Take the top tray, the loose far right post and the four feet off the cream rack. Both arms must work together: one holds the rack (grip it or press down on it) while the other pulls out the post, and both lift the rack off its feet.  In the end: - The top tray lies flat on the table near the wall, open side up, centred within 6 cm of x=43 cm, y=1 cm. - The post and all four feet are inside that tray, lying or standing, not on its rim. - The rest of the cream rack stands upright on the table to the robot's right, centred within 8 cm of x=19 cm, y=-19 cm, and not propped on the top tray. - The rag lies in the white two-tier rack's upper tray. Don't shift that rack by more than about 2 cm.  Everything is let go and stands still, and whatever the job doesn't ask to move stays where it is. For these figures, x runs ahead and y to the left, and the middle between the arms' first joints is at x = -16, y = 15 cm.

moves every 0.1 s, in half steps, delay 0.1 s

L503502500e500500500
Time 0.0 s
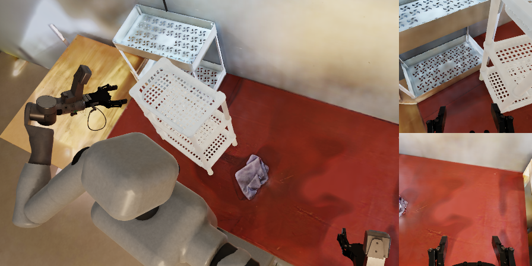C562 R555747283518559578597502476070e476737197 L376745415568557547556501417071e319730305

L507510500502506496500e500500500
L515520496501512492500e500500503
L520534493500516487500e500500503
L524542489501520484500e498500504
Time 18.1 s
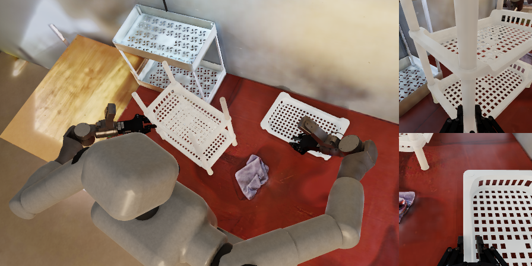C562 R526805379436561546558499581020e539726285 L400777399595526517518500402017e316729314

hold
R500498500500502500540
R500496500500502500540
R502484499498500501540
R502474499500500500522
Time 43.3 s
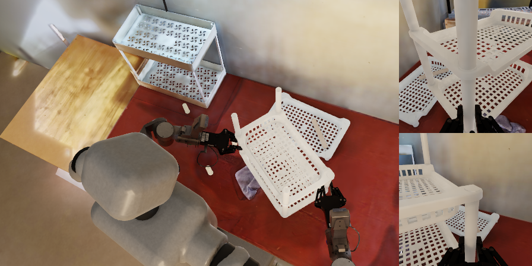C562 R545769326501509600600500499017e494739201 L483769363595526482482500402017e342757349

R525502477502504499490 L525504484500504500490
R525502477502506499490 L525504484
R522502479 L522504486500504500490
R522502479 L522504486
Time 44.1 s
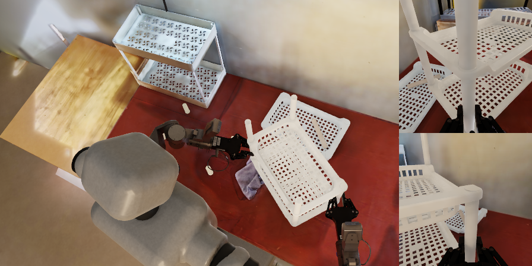C562 R552770317505509599600499495017e493738200 L492771357594526478478499403017e351762350

R525502477500506500490 L525504484500504500490
R525502477 L525504484
R521502477 L521502485
R521502477501504502490 L521502485500504500490
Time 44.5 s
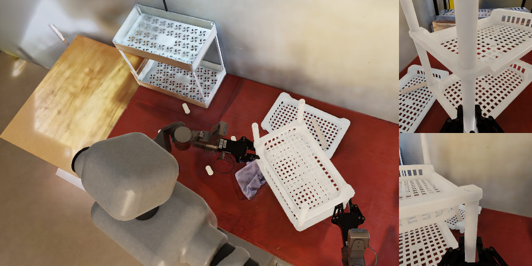C562 R556771313507509599600499493017e492737200 L497771354594526476476499403017e355765350

R522502476500506500490 L524504485
R524502475 L525504484503504500490
R524502475502506499490 L524504482
R524502475 L524504482500504500490
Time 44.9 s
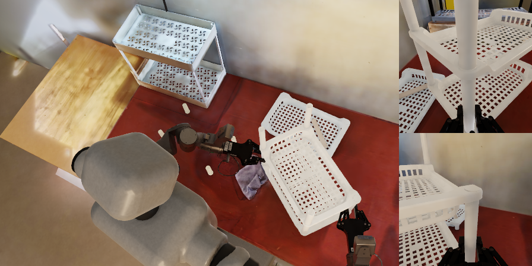C562 R560771309510509599600499490017e492737199 L502772351593526474473500404017e360766351

R523502473501504502490 L524506482
R524502475500504500490 L525504484500504500490
R523502478 L524502485
R521502477500506500490 L521504485
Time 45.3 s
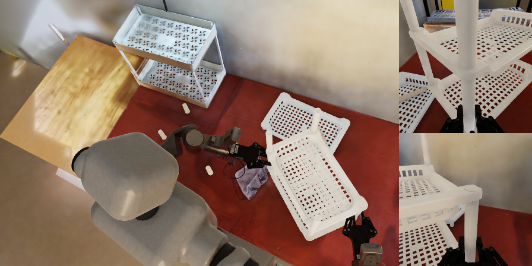C562 R563772304511509599599500489017e492737199 L506773348592526472471499404017e365768351

R522502476 L523504483500504500490
R523504473 L524506482
R523504473502504499490 L524506482503504500490
R524502475502506499490 L524504482
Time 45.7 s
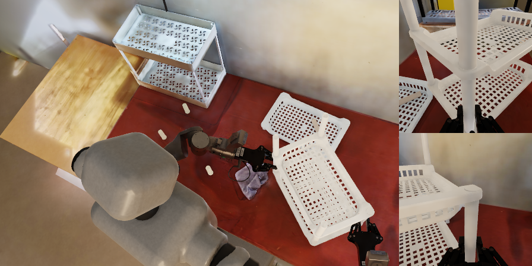C562 R567773299513509599599500487017e492737199 L511773344592526470469499405017e369769351

R524502475500506500490 L524504482500504500490
R524502475 L524506482
R522502476502504499490 L523506483
R521506477502506499490 L521510485502504499490
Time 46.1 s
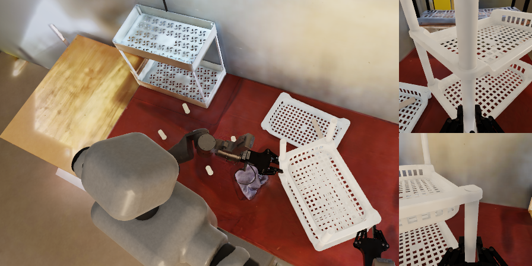C562 R570774295516509598599500484017e492737199 L515774341591526468467499406017e374769350

R519512479 L519514486
R517514480 L516516485
R517514483 L515516486500502500490
R516510485500504500490 L514514489
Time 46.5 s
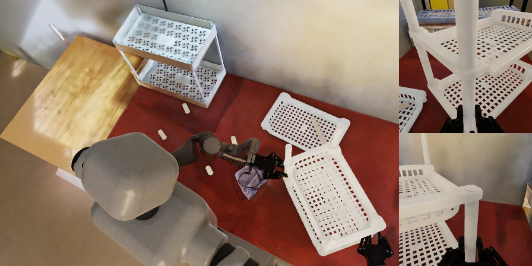C562 R573777291517509598598500483017e493738200 L519777338591526467466499406017e377770349

R516510485 L513512490501502502490
R515508486 L513510490
R513508488502504499490 L511510492502502499490
R512506489 L510510493
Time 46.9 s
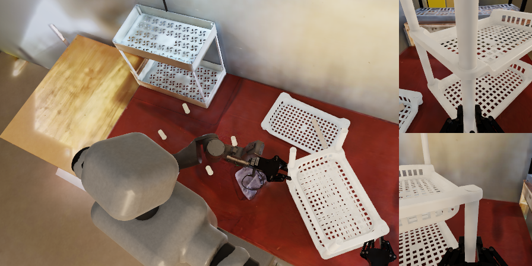C562 R575779288519509598598500481017e493739201 L521779336590526466465499406017e380770349

R512506489 L508510494
R510508493 L506510495
R508508494 L503510498
R506506495 L504510499
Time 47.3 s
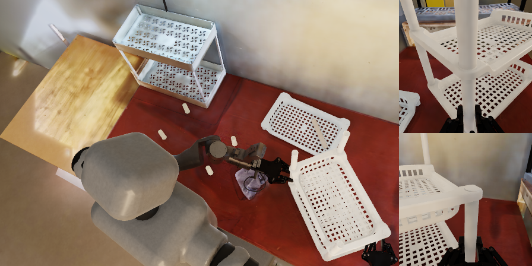C562 R576781287519509598598499481017e494740202 L522781335590526465464500407017e381770348

R506506495 L503510500
R506506498 L502510499501502502490
R506506498 L502508499
R506504495 L502508499
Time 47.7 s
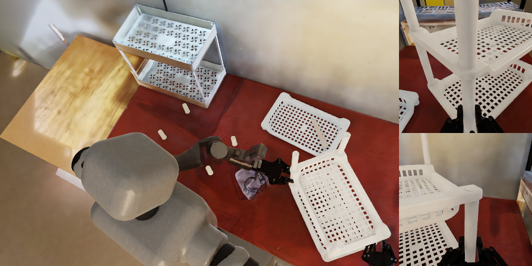C562 R576782287519508598598500481017e494741202 L523782335590526465464500407017e381770348

R506504495 L502508499
R506504498 L502508499
R506504498e506494498 L502508499
R506504498e508492497 L502508499
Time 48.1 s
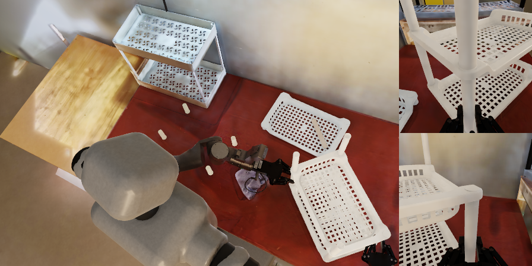C562 R576783286519508598598500481017e495741203 L523784335590526464463500407017e381770348

R506504495500504500490 L502510499
R506506495 L500510497
R505506496 L500508497
R505504496 L502508499
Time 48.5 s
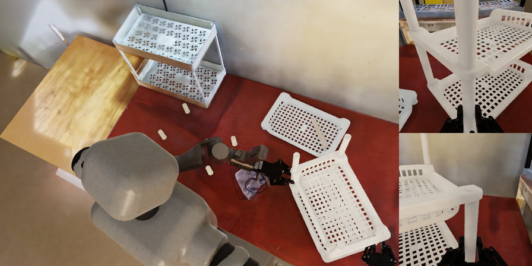C562 R576785286520509598598500480017e495740203 L523785334590526464463500407017e382770348

R506504495 L502508499
R505502496 L502506499
R506500498 L500504500
R506498498
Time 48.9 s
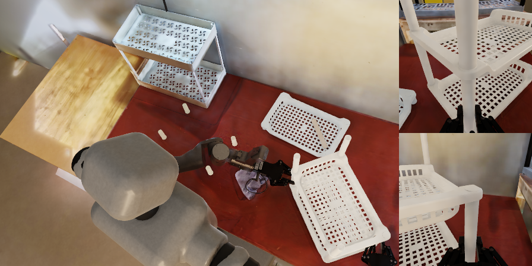C562 R577785286520509598598500480017e496741203 L524786334590526464463500407017e382770348

R506498498
R505498496
R503498498
R504498499
R506498498
R506498498
R504498499
R503498498
R503498498
R504498499
R504496499500500500536 L500500500500500500535
R504494499500500500536 L500496500500500500535
R502492489500502500530 L490494503500500500529
R497494480500502500511 L482490506499500498510
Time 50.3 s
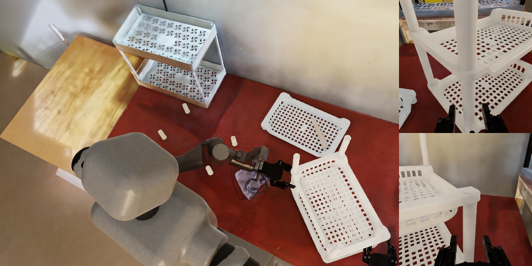C562 R577785285521509597598500479046e496740203 L523786334590526464463500407046e381770348

R495498476 L479492508
R496498478 L480492507
R496498478 L483492507
R497500480 L485492506
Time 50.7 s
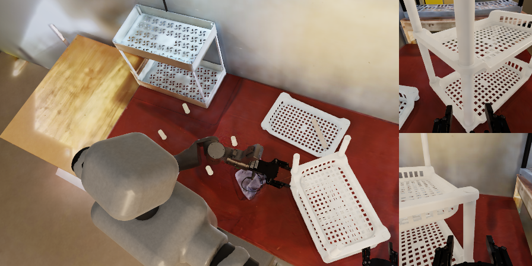C562 R576784282521509597598500479051e494739201 L520784336590526464463500407051e378770349

R499500481e507484492 L485492506
R498500484e508484491 L486494505
R497492490 L490484503
R498480491 L493474500
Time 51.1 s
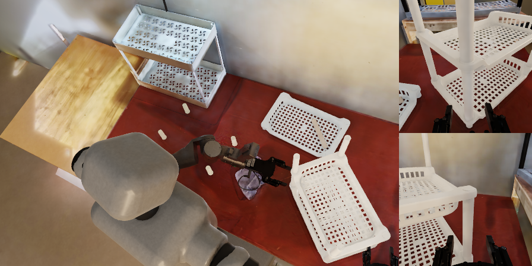C562 R576783278521508597598500479051e494737200 L517783337590526465463500407051e376770349

R501470494 L496466501
R499472496 L494470502
R499484496 L497480502
R499496498 L498490501
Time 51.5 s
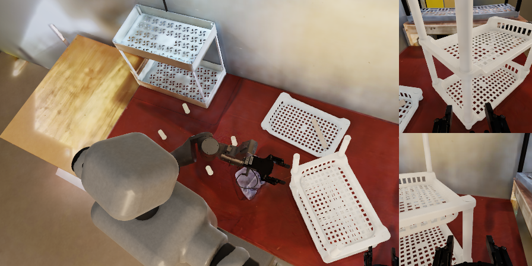C562 R576778277521509597598499479051e493734198 L516778337590526464463500407051e375770350

hold
Re507494500
Re507494500
hold
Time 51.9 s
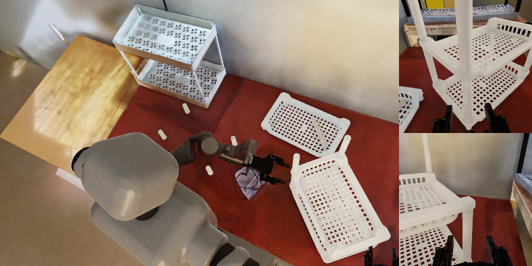C562 R576778277521509597598500479051e493733197 L516777337590526464463500407051e375770350

hold
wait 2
L492510513502500503500e495498506
L466532548503504508500e475490523
L429552595505506514500e451476541
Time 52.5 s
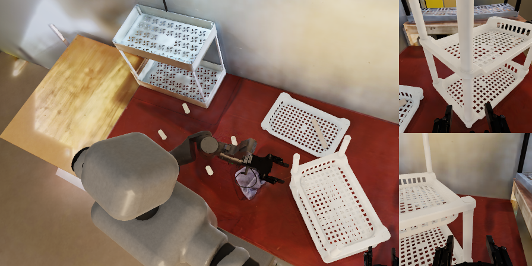C562 R575778277521509597598500479051e494733197 L514779338589527463462500408051e373769351

L395564637508504521500e430464554
L372552657511504522500e421452558
L363530658513504520500e420442557
L368510645511504519500e428440548
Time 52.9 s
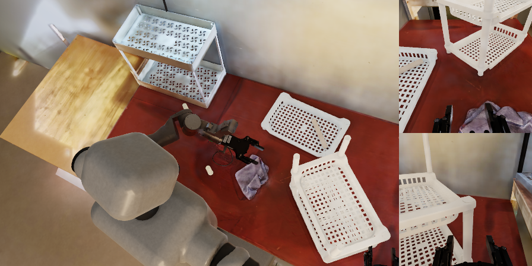C562 R575778277521509597598500479051e494733197 L492789363582540460457498410051e360761361

L391494615511504514500e445448536
L430492574509502508500e467466522
L473494530e486486508
L495500506
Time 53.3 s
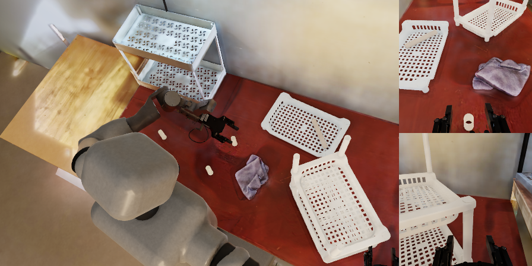C562 R575778277521509597598500479051e494733197 L473788383577550460454500411051e350753368

hold
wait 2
L502512499500500500495
L502524499500500500495
L502532499498500501492
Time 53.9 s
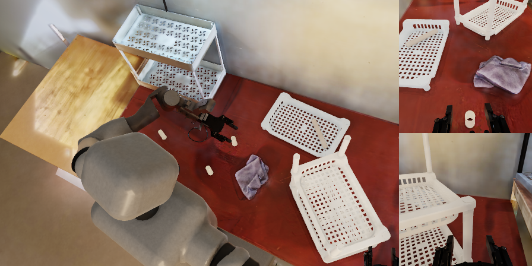C562 R575778277521509597598500479051e494733197 L473789383577550460454501411049e350753367

L500534497498498501492
L500534497500498500492
L500534497498500501492
L500534497498500501492
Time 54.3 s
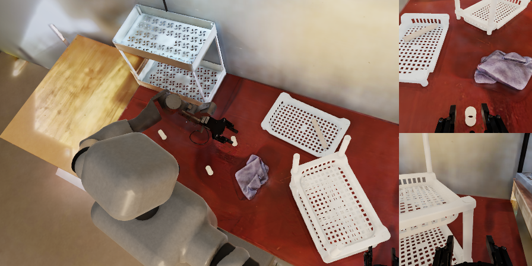C562 R575778277521509597598500479051e494733197 L473795383577550461455500411038e351754366

L502528496500500500492
L502516496500500500492
L500508497498500501492
L500502497500500500492
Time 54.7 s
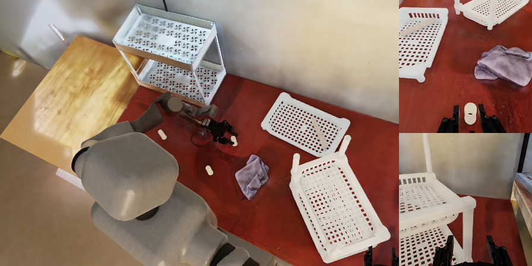C562 R575778277521509597598500479051e494733197 L473800383577550461455500411027e352755366

L500502497500500500492
L500502497500500500492
L500502497500500500492
L500490497500500500492
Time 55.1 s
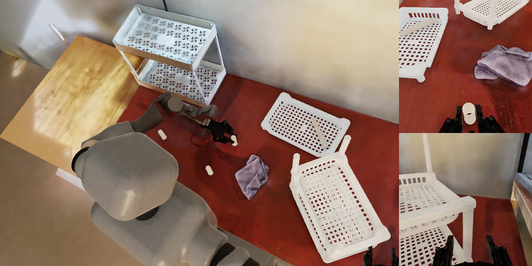C562 R575778277521509597598500479051e494733197 L473800383577550461455500411020e352755366

L500478497500500500495
L500470500500500500495
L500470503500500500506
L500468503
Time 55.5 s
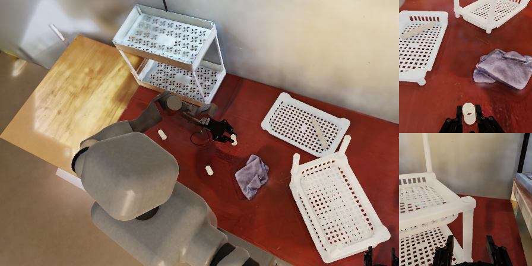C562 R575778277521509597598500479051e494733197 L473796383577550461455499411019e351754366

L500468503
L501468502
L501468502
L500478500e494486512
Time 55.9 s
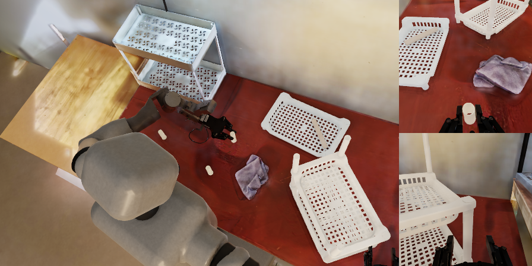C562 R575778277521509597598500479051e494733197 L473790383577550461455499411019e350753367

L498490501e494488509
hold
hold
hold
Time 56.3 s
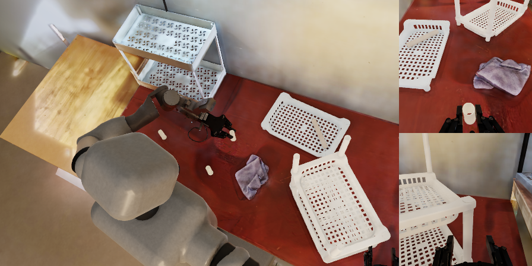C562 R575778277521509597598500479051e494733197 L473788383577550461455500411019e350751369

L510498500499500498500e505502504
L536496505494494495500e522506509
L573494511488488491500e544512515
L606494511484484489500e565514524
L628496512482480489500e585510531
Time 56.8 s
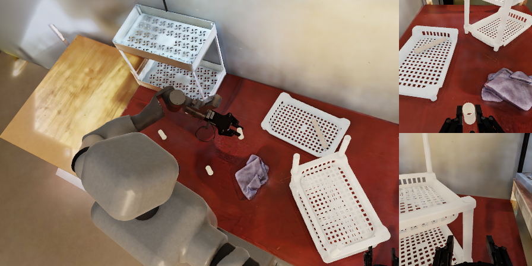C562 R575778277521509597598500479051e494733197 L483786385582544463461496408019e356752371

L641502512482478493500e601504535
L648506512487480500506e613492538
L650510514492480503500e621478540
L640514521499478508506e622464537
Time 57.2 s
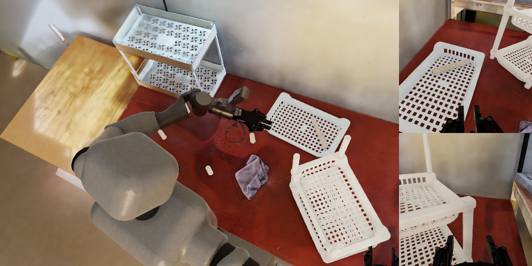C562 R575778277521509597598500479052e494733197 L512787388589536473476486404014e374753378

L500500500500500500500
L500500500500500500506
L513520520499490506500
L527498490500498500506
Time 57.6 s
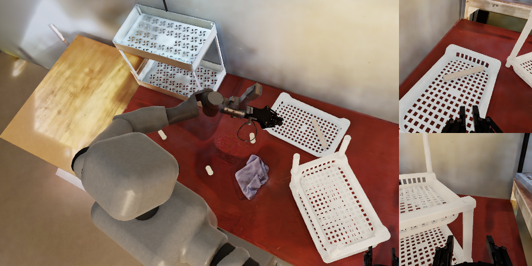C562 R575778277521509597598500479052e494733197 L521788391590538479483485403010e382749382

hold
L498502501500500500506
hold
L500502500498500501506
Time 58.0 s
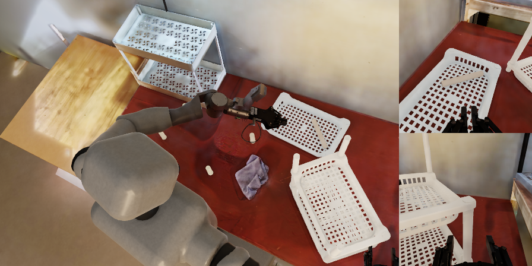C562 R575778277521509597598500479051e494733197 L523788390590538479484485402006e385749382

hold
L500502500500500500506
hold
L500500500500500500506
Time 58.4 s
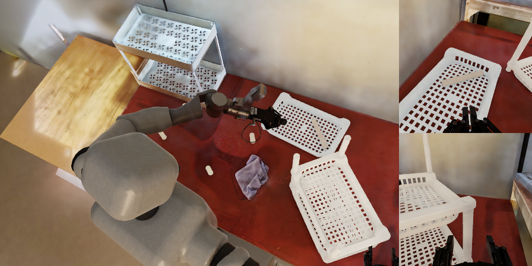C562 R575778277521509597598500479051e494733197 L523788390590538479484485403002e385749382

hold
L500502500500500500506
hold
L488502497501502502540
L476502495504502502540
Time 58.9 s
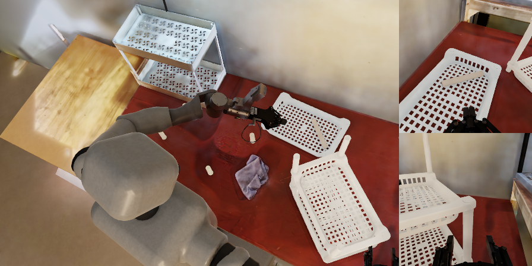C562 R575778277521509597598500479051e494733197 L523788390590537479484485403005e384749382

L468504494505502504540
L468504494504502505522
L470504493505502504510
L471504494505502504500
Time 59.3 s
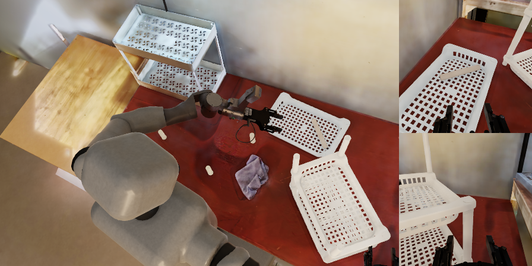C562 R575778277521509597598500479052e494733197 L517787389589540479482488402050e379748383

L470506493504502505500
L479504495
L479504495504502502500
L474504495
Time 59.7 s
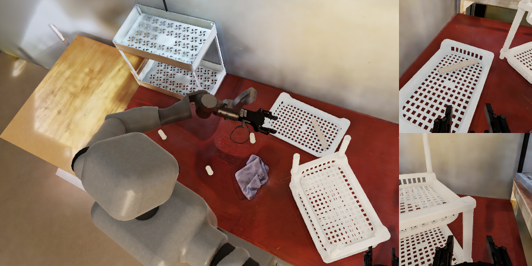C562 R575778277521509597598500479052e494733197 L512788389588542479482490402051e374747383

L468504494504502502500
L470504493505502504500
L470502493505502504500
L470504493505502504500
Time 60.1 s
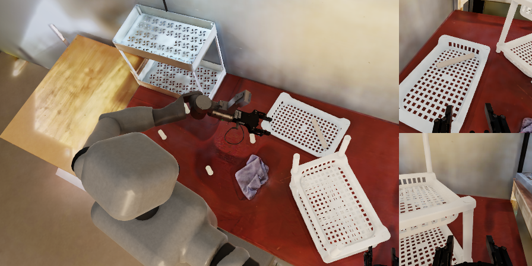C562 R575778277521509597598500479052e494733197 L507788387587544479480493402051e369746383

L471504494
L479504495
L482504496502500503500
L482502496
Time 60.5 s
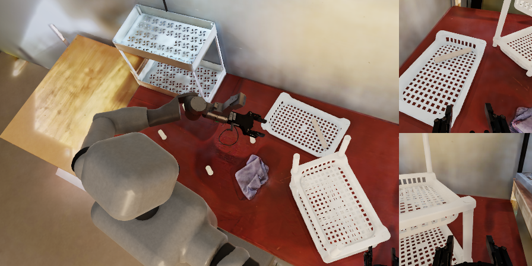C562 R575778277521509597598500479052e494733197 L502788386587546480480495402051e365744383

L480502497504502502500
L482502499
L485502496
L485502494501502502500
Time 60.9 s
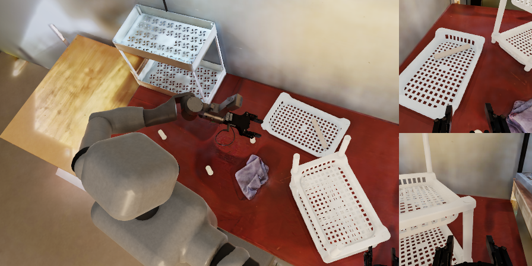C562 R575778277521509597598500479052e494733197 L498788386586547480479497402051e362743383

L486502495
L488502497502502503500
L488504497
L490502497
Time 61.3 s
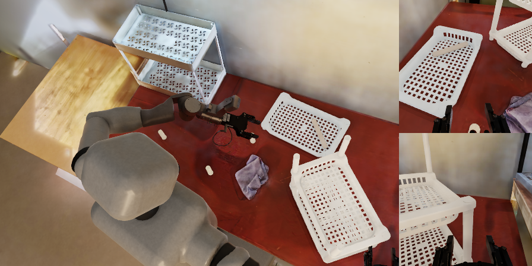C562 R575778277521509597598500479052e494733197 L496788386585548480478498402051e360742383

L490502497
L492502496501500502500
L493502498
L492502499
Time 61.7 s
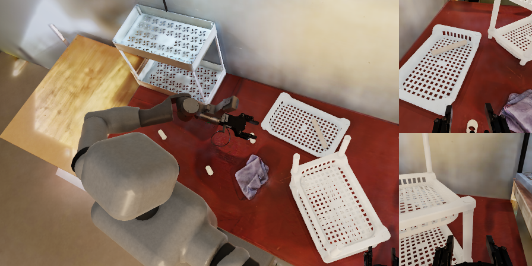C562 R575778277521509597598500479052e494733197 L495788385585549480478498402051e358741383

L490504500503500500500
L492502499
L493502498
L493502498
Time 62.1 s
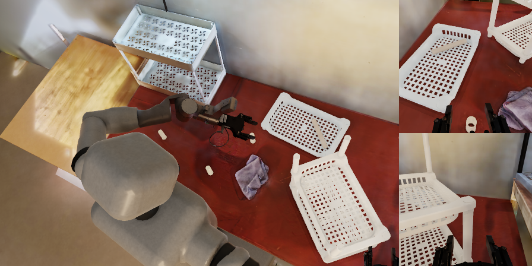C562 R575778277521509597598500479052e494733197 L493788385585549480478499402051e357741383

L492502499501502502500
L492502499
L493502498
L496502498
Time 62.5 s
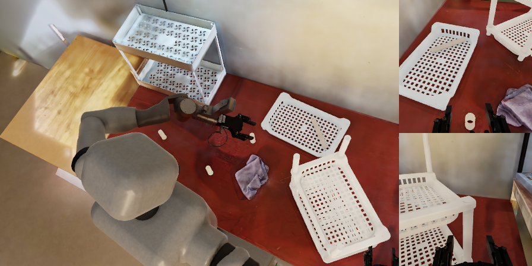C562 R575778277521509597598500479052e494733197 L492788385584550480477500403051e356740383

hold
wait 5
L500512500501500502495
L500524500501500502495
L502530499500500500492
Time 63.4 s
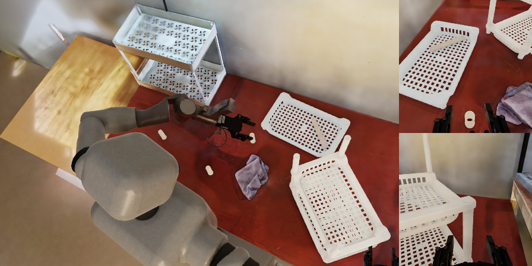C562 R575778277521509597598500479052e494733197 L491790385584550480477500403049e356740383

L502530499499500498492
L502532499498500501492
L502532499498500501492
L503530500500500500492
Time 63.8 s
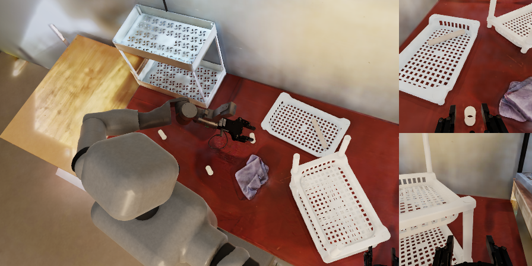C562 R575778277521509597598500479052e494733197 L491796385584550480477500403039e357742382

L500526500500500500492
L502514499500500500492
L502504499500500500492
L503500498500500500492
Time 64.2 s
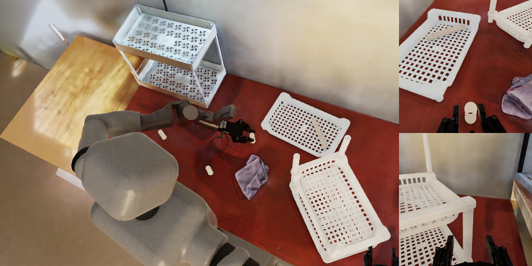C562 R575778277521509597598500479052e494733197 L491800385584550480477500403028e358743381

L502500499500500500492
L502500499499500498492
L502500499499500498492
L502488499498498501492
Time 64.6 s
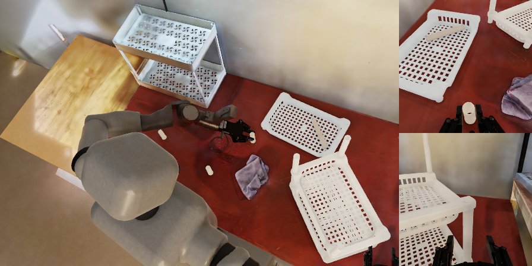C562 R575778277521509597598500479052e494733197 L491800385584550480477500403020e358743381

L502476499498498501495
L504464502502500499495
L504464505502500499506
L504464505
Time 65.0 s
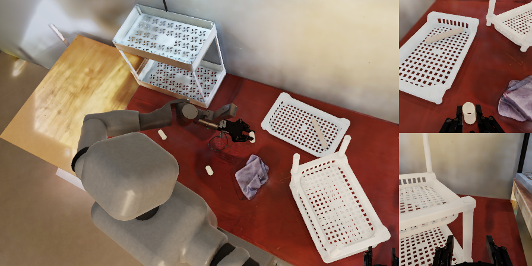C562 R575778277521509597598500479052e494733197 L491796384584551480477499403019e357742382

L502464506
L504464505
L502464503
L501474502
